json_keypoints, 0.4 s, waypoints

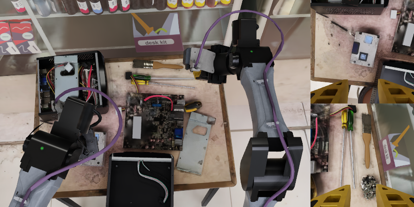R 485 -110 128, 26 60 -76, 96 -5 29, 23. L 246 179 199, 31 6 -95, 20 -98 0, 28. Camera 55 -9 1053, 33 1 -95, 4 -100 0
{"right": {"points": [454.2, -181.8, 218.9, 464.9, -108.7, 121.9, 505.9, -110.7, 134.5]}, "left": {"points": [208.5, 171.2, 312.7, 250.7, 155.5, 198.9, 240.8, 202.6, 198.9]}}

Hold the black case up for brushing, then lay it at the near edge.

{"right": {"points": [444.9, -186.3, 241.8, 459.0, -110.3, 147.5, 499.1, -112.3, 161.5]}, "left": {"points": [208.5, 171.2, 312.7, 250.7, 155.4, 198.9, 240.8, 202.7, 198.9]}}
